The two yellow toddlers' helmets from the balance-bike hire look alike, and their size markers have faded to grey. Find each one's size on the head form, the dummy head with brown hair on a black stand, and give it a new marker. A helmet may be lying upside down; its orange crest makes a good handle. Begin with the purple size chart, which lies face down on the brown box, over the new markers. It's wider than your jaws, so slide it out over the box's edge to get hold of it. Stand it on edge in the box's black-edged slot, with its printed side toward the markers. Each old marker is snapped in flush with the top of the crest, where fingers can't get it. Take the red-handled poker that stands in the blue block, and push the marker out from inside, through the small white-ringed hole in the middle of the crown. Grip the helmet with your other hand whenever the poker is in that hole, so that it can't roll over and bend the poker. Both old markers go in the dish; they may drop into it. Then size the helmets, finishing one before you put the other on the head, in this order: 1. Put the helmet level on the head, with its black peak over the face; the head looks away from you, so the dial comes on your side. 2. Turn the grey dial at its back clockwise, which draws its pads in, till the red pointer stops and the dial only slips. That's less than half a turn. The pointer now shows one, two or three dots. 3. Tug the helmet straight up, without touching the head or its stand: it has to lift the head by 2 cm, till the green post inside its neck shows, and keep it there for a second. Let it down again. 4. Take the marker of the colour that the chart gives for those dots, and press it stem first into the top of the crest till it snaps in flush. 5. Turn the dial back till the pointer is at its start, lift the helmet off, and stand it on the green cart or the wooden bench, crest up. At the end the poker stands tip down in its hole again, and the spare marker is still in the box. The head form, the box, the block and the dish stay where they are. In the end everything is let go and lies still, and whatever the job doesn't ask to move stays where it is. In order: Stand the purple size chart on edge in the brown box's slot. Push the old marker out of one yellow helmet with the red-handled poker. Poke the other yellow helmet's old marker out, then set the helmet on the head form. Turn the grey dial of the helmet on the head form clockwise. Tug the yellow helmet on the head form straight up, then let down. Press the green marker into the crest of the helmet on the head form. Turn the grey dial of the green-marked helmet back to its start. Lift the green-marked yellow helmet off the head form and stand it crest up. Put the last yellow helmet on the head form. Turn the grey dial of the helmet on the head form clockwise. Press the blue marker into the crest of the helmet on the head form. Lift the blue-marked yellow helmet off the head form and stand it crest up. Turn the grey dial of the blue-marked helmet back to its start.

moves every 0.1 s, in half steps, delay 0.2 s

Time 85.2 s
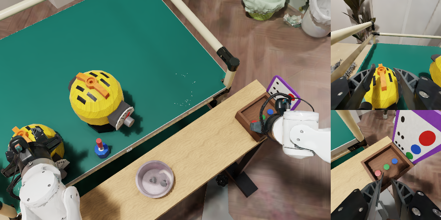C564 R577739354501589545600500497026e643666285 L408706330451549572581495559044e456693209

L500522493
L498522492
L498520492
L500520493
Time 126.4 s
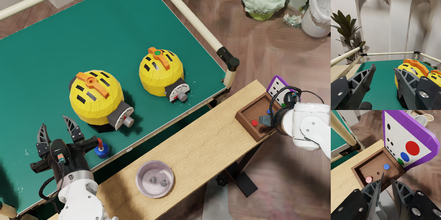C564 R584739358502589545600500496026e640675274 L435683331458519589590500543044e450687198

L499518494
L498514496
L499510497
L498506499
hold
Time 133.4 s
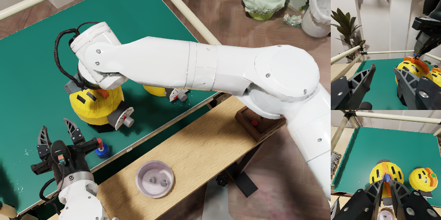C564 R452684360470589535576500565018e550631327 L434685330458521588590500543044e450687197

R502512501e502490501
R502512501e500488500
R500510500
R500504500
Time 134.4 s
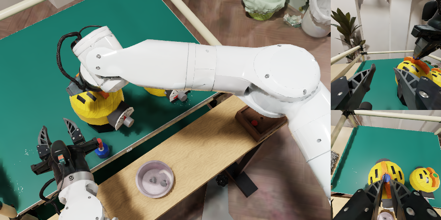C564 R452687361470589536576500565018e550630327 L434685330458521588590500543044e450687197

R499502497
hold
hold
R501486498
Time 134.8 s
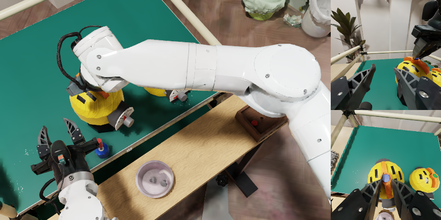C564 R452687361470588536576500565026e550630327 L434685330458521588590500543044e450687197

R501470498
R501472503502500501474
R500482504502502501474
R500492504500502500487
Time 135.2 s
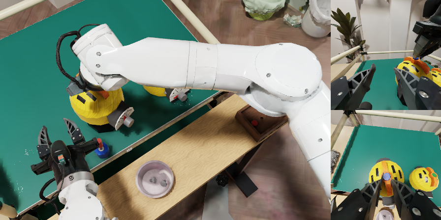C564 R452685360470589534575500566020e550629327 L434685330458521588590500543044e450687197

R500492504
R500492504
R500492504
R500502504
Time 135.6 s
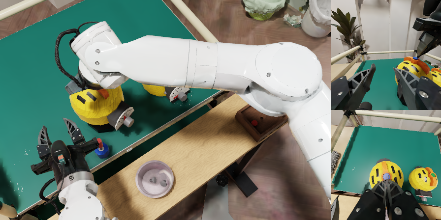C564 R452684360470589534576500565000e550629327 L434685330458521588590500543044e450687197

R501514503
R502520501
R503520499
R502516501
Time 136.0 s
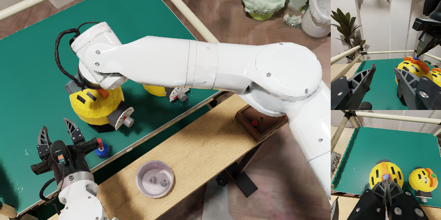C564 R452685361470589535576500565000e550629327 L434685330458521588590500543044e450687197

R500516500
R501514498
R503512499
R501506498
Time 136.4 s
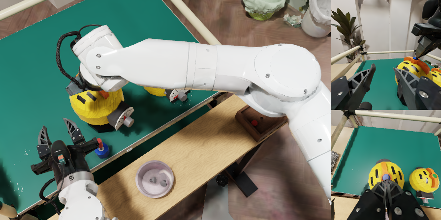C564 R452687361470589535576500565000e550630327 L434685330458521588590500543044e450687197

R501506498
R501506498
R501506498
R501506498
R501506498
R504484498502498501500
R505462496503498502500
R522462483518492520500
R536472473532488539500
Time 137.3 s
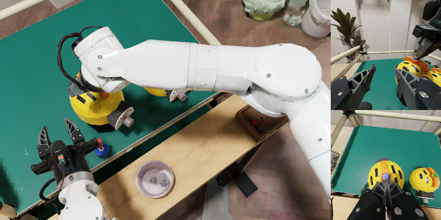C564 R453686360470589535576500565000e553631328 L434685330458521588590500543044e450687197

R558500451539482548500
R562514435542478550500
R569532430537480546514
R570546428530486542508e611578488
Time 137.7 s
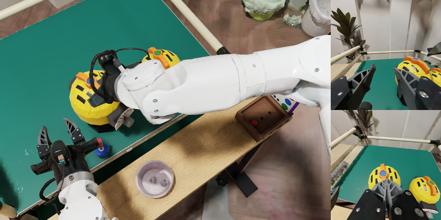C564 R462680356440559554569504572000e577636333 L434685330458521588590500543044e450688198

R575568431517494537522e588582479 L530482531497492498500
R577588432506498532516 L563464562493482496500
R567598445503502530526 L591460585497480493500
R558606456503504530517 L590476586495480492500
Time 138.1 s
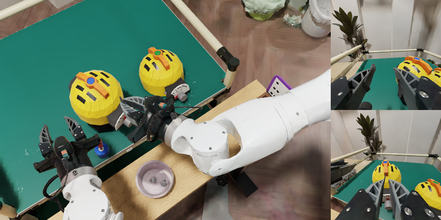C564 R474687345424530558563509577019e594649332 L437684333452524585587502549044e453690204

R531610479504504531509 L582502577494482491500
R509612496505502529500e481594462 L573512569495484492500
R498582503505500522500e482576465 L549518547496490495500
R500556507502502513500 L533510530498494499500e549502535
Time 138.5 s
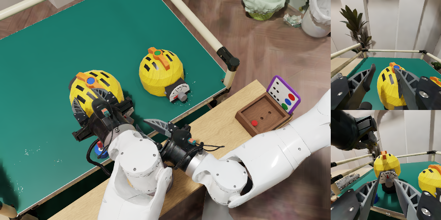C564 R482705338420507560560522577040e598663326 L452681348442530576579500561044e469696231

R496520507503502507500 L512504512e531504514
R498506503 L509506505
R500498504
R498496503
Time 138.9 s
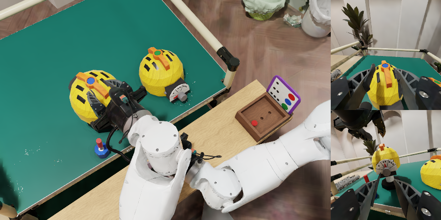C564 R482715338420499560558525578040e595673322 L458683354439531573576500564044e477696239

R498496503
R498496503
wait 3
R485500512 L489512514498502499500
R472500523 L478524531
R468496525 L470524533498500499500
R472496523e493512493 L472518530
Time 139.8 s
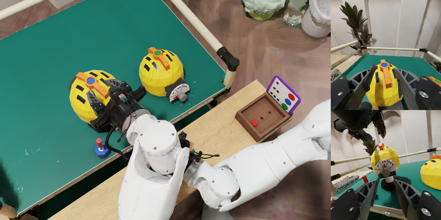C564 R480715340420499560558525577040e594673322 L457685356440532573577500564044e477696240

R478498517e498514492 L474512526
R483504516 L475512525
R490504505497498501460 L484506514501500498460
R497500501499498502460 L493500503500498500460
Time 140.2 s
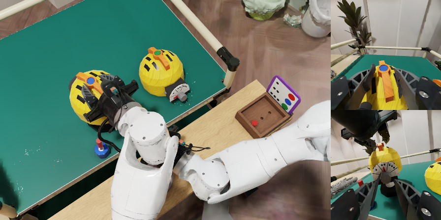C564 R475714344420499560558525577040e592675322 L452689362440533573577500563044e475694242

R502498501500500500474 L498496499500500500470
R502498501500500500477 L500496500500500500470
R501498503500500500477 L500496500500500500470
R501498503502500501477
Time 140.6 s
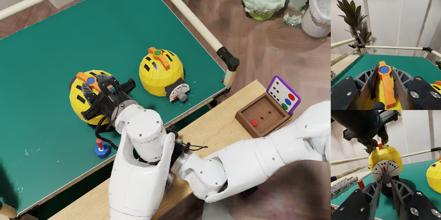C564 R473715344420499560558526578024e591675322 L451690363440534573577500564031e474693243

R501498503533500478490
R502498501561502455490
R500498500570502447490
R500498500572502448490e494492506
R500498500573500446490e497494505
R498500499570500447490
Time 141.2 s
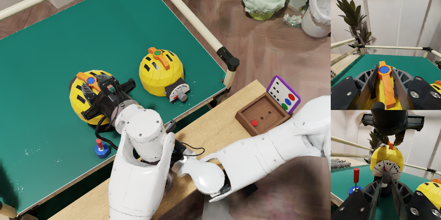C564 R474715345420499560558473577024e589672324 L451690363440534573577500564031e474693243

R498500499570502447490
R499500497570502447490
R498500496571500445490
R498502496571500445490e485482509
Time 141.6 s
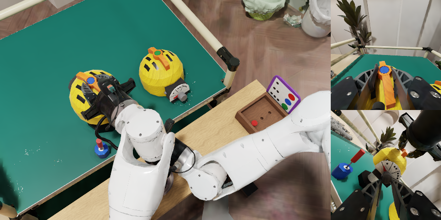C564 R474714345420499560537420547024e587669325 L451690363440534573577500564031e474693243

R498502496541498469490e493494503
R498504496510500492490
R499504494500500500517
R499504494500500500517
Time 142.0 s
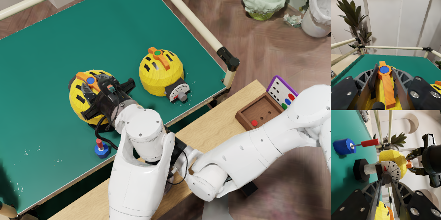C564 R474714345420498560511401512024e585666327 L451690363440534573577500564031e474693243

R499504494498498499515
R499502497
hold
hold
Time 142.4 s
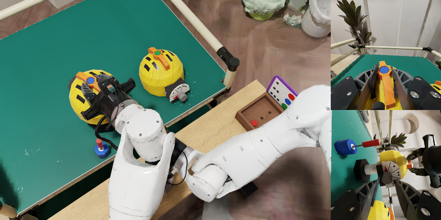C564 R474714345420499560511401512040e585667327 L451690363440534573577500564031e474693243

hold
R516500489
R531500477
R540504470
R539506468
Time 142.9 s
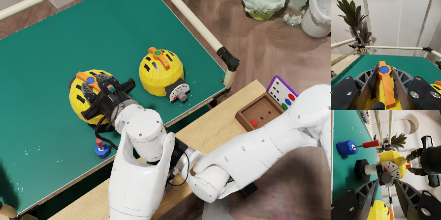C564 R475714344420498560511401512040e586666327 L451690363440534573577500564031e474693243

R524506480
R510504492
hold
hold
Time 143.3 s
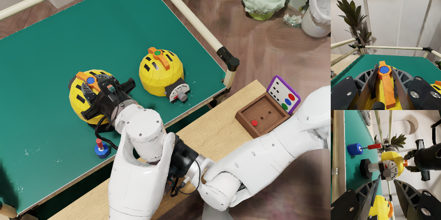C564 R481715339420499560511401513040e591666327 L451690363440534573577500564031e474693243

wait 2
R524496508473502516500 L500486500
R547492519447504536500 L500472500
R559488527437504541500 L500454500
R556488523437504541500 L500446500
R556488523437504541500 L498430499
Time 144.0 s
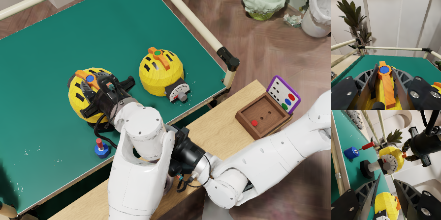C564 R487714341420501560527411536040e598665325 L451686363440534573577500564031e474692244

R556488520437502541500e575484474 L498418499
R558488524437502541500e576480472 L497410501
R558488524437504541500 L496408500
R550486522444504538500 L476428485500504500490
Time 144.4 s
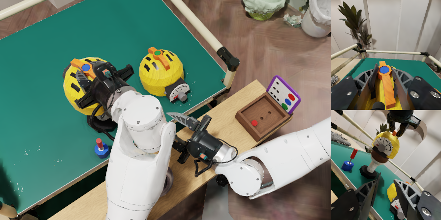C564 R499711346420505560549448570040e612661322 L451673363440534573577500563031e475689249

R545486518449502532500 L460448470502506501490
R532490513466502521500 L429482451502508501490
R520490510482502515500 L415504440500510500490
R503492502492500509500 L404526434496508500490e405500411
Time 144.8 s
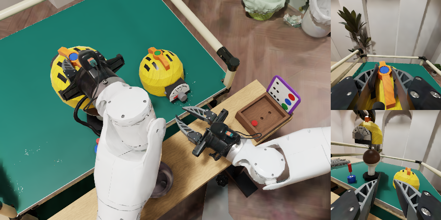C564 R510710350420510560560495580040e623656318 L445659358445533577581499559031e469687248

R501498503 L409534439496506500490e403488402
L413550446496504500490
L420568455493502496490
L427592462488498493490
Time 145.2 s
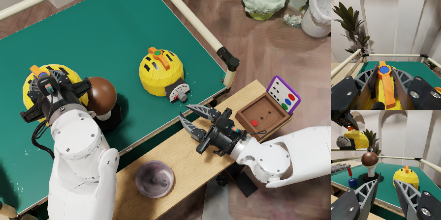C564 R511709351420509560560500580040e625655317 L430664348450535579584498554031e456687234

L430606469487494490490e471490440
L434618473487494490490e475490449
L434622473486494492490
L438624475485492491490
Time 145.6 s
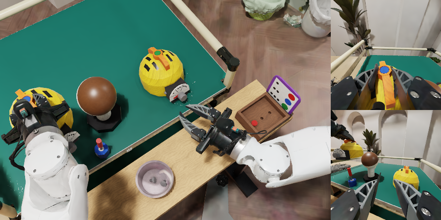C564 R511709351420509560560500580040e624655317 L415684342452543577584496555031e449686221

L438622475486492489490
L453608481489494491490
L467596482491496495490
L485568491
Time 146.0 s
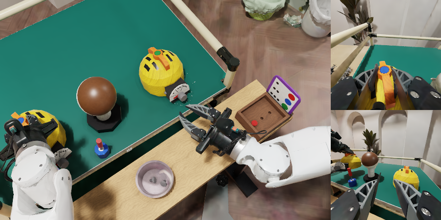C564 R510709351420509559560500580040e624655317 L404706338452552571581495558031e448686216

L491548492
L496528495
L498524496
L498514496499498502514
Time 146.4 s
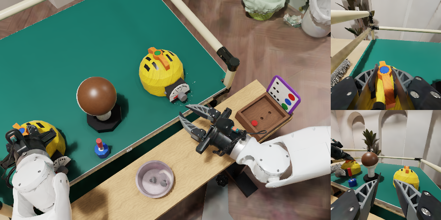C564 R510709351420509559560500580040e624655317 L403715337453554570581495559031e448686215

L498508496499498502514
L499506497498500499513
L499508494
L499508494
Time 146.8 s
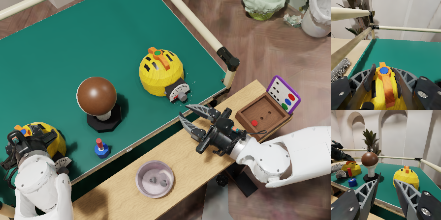C564 R510709351420509559560500580040e624655317 L403717338452553570581495559043e449687215

L496508495
L498506496
L499504497
hold
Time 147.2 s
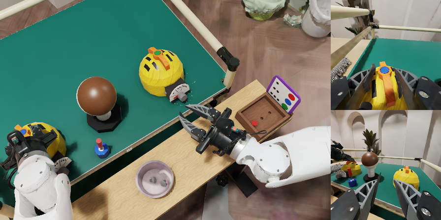C564 R510709351420509559560500580040e624655317 L403717337453554570581495559044e448687215

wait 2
L512482481502500501500
L523462463503500502500
L529450452
L531450451503500502500
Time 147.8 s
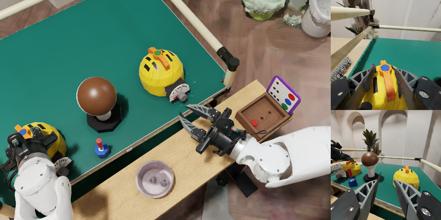C564 R510709351420509559560500580040e624655317 L404715335452554570581495559044e448687212

L536450445
L542454439
L528470463
L507490488
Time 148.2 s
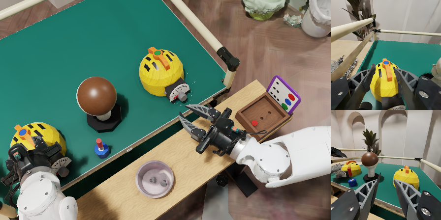C564 R510709351420509559560500580040e624655317 L411706324452552571581495559044e449687202

hold
hold
hold
hold
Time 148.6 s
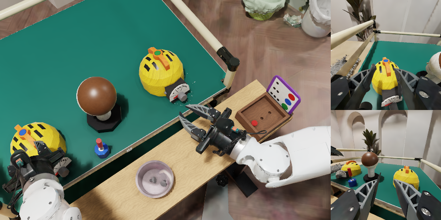C564 R510709351420509559560500580040e624655317 L413703321452552571581495559044e449687199

hold
hold
hold
hold
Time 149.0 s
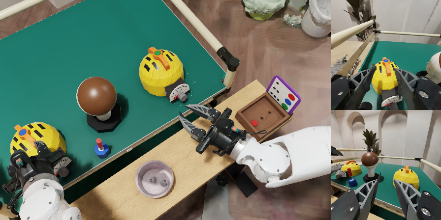C564 R510709351420509559560500580040e624655317 L413703321452552571581495559044e449687199

hold
hold
hold
hold
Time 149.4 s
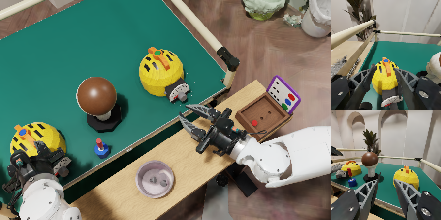C564 R510709351420509559560500580040e624655317 L413703321452552571581495559044e449687199

hold
hold
hold
hold
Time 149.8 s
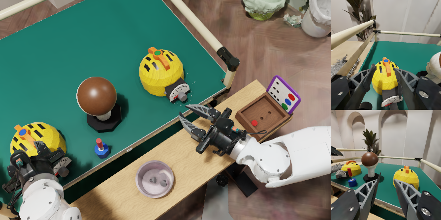C564 R510709351420509559560500580040e624655317 L413703321452552571581495559044e449687199

done
